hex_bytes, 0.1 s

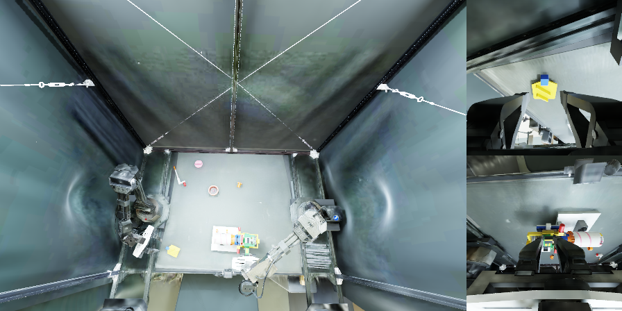R 104 1103 -34, 1 96 27, -100 -1 7, 19. L -369 1185 14, 47 87 -18, 36 0 93, 38. Camera 1252, 3 90 43, 100 -3 0

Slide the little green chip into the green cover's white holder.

8027FB825800800800E91800800800800800800636
